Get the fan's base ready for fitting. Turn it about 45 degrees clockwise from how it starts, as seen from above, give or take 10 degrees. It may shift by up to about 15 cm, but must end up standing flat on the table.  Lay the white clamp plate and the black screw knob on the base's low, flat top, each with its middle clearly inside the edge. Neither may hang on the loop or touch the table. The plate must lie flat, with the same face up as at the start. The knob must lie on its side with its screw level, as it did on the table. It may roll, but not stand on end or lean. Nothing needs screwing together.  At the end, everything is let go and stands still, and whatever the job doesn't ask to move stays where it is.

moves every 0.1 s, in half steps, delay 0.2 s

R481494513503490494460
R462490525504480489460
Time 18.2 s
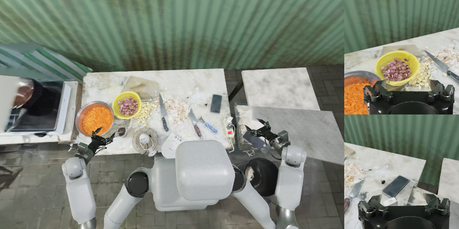C572 R615761324466559573591501542088e614731181 L397762317532557576591504459088e402726173

R428482543508464481462e556456546
R410478554511454478481e572448567
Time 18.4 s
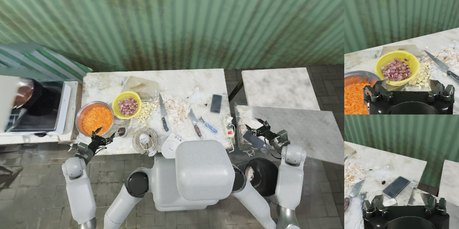C572 R613760325464559573589498545068e616730183 L397762317532557576591504459088e402726173

R392480550511448474493
R383482544512446472500
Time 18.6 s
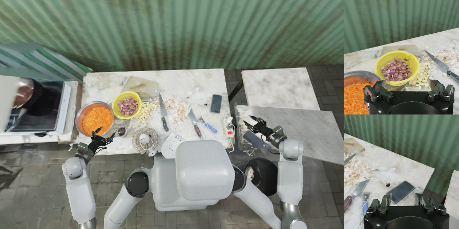C572 R605758330459559569581490557045e622727188 L397762317532557576591504459088e402726173

R381486534512440470500
R387490523514438470500
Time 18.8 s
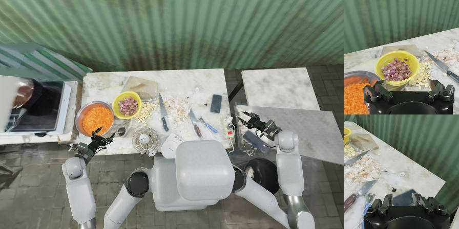C572 R593756336452561563567479571040e629723197 L397762317532557576591504459088e402726173

R389494517514438470500
R386496512514438470500
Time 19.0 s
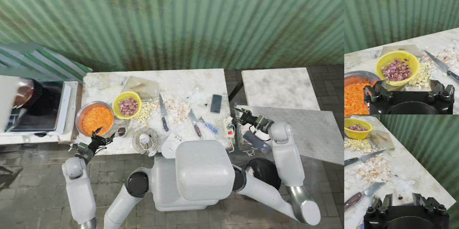C572 R580754339446563555547469583040e636720208 L397762317532557576591504459088e402726173

R385500506514438470500
R390502499514438470500
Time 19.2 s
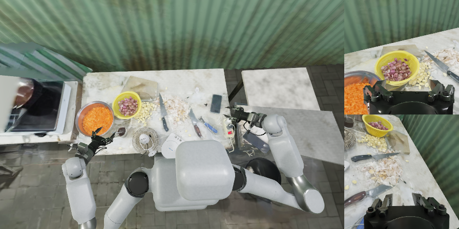C572 R568754340441567545523461589040e640717220 L397762317532557576591504459088e402726173

R396506490514438472500
R401508487514438472500
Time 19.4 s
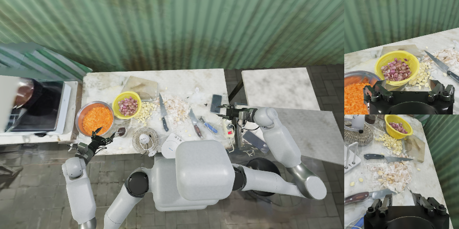C572 R556754340440572535498455589040e643713233 L397762317532557576591504459088e402726173

R409514478514438470500
R412516472516438471500
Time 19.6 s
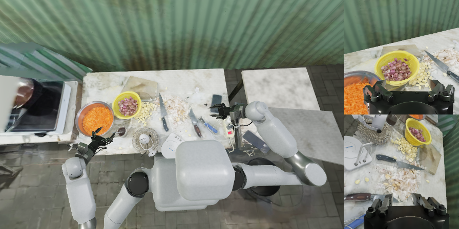C572 R545755339441577525473452584040e644709247 L397762317532557576591504459088e402726173

R419520466514438470500
R422522460514436470500
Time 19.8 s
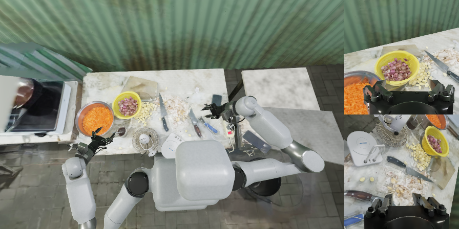C572 R536757336445582516450452572040e642705260 L397762317532557576591504459088e402726173

R430524462514438472500
R436524463514438472500
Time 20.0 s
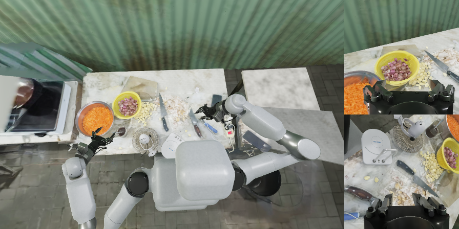C572 R527760332451587508430456556040e638702273 L397762317532557576591504459088e402726173

R444526463514438470500
R450528462516438471500
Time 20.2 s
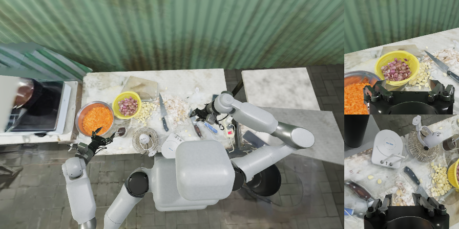C572 R520763327459591502415461536040e632698285 L397762317532557576591504459088e402726173

R456530463516438471500e410438584
R461530460514438470500e399430576
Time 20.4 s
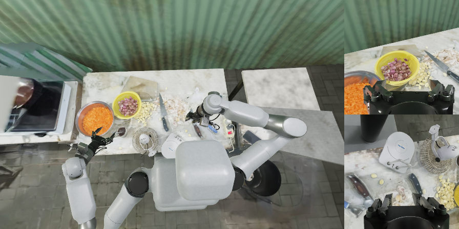C572 R514766323469595499406470513040e624693296 L397762317532557576591504459088e402726173

R468528465514438470500
R471528470516438471500
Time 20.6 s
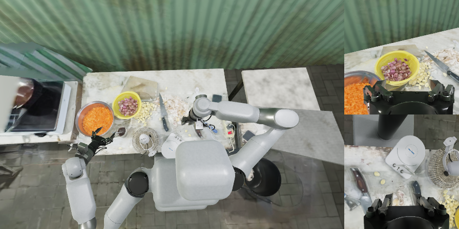C572 R510769319480598499403480490040e615688305 L397762317532557576591504459088e402726173

R469530470516440471500e377434545
R468532465516442472500e365426533
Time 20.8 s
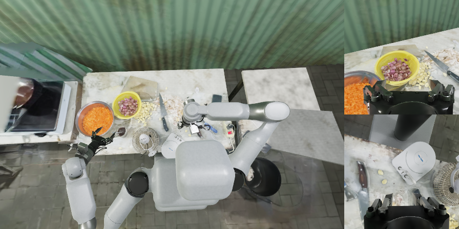C572 R507772315491600501406491467040e603682312 L397762317532557576591504459088e402726173

R477526473515446474500
R482522476513450476500
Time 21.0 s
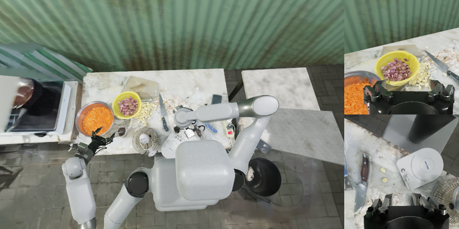C572 R504776311500600505415503447040e591677317 L397762317532557576591504459088e402726173

R487516485509464483500e418464502
R490510490506476489500e438462492
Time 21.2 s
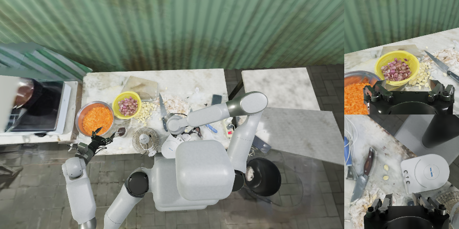C572 R502778308507599511428513432040e579672319 L397762317532557576591504459088e402726173

R498504500505488493500
hold
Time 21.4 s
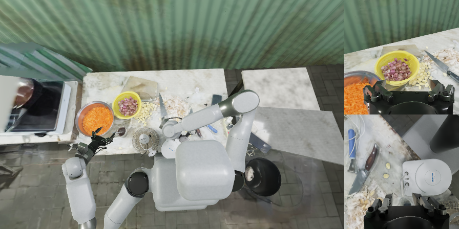C572 R500780307511598515437518424040e571669320 L397762317532557576591504459088e402726173

hold
hold
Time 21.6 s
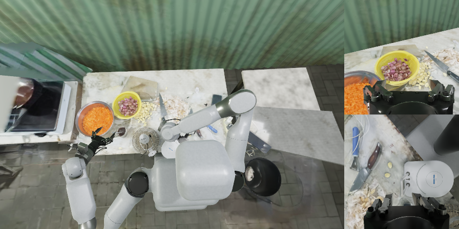C572 R500780306512598517440521423040e568667319 L397762317532557576591504459088e402726173

R504514503
R507526504
R512542500
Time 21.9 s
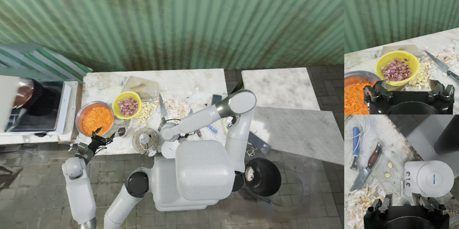C572 R500780306512598517440521423040e568667319 L397762317532557576591504459088e402726173

R512548500
R512542500
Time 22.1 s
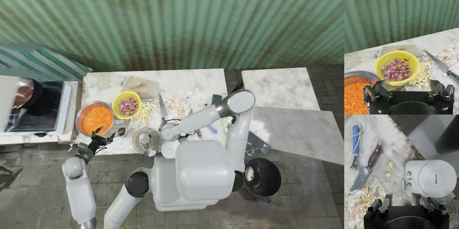C572 R501784308512598518440521423040e568669320 L397762317532557576591504459088e402726173

R508532500
R504516499498498500460
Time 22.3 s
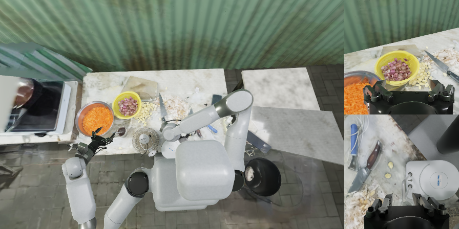C572 R502788308512598518440521423040e568672322 L397762317532557576591504459088e402726173

R503506496498500500460
R500502498500500502471
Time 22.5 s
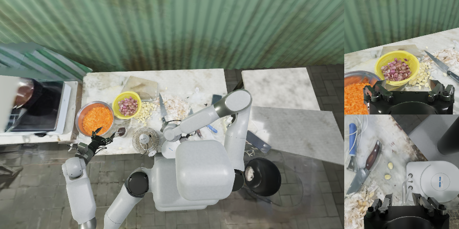C572 R502791308512598517441521422035e568674323 L397762317532557576591504459088e402726173

R500502498500500500491
R502502498500500500492e498494498
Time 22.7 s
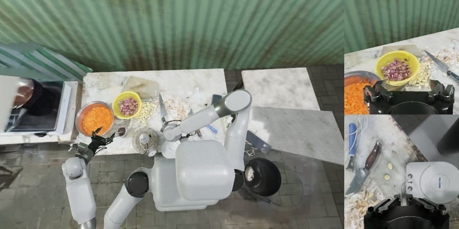C572 R503791308512598517441521422009e568675323 L397762317532557576591504459088e402726173

R502502498500500500492
R502502498500500500492
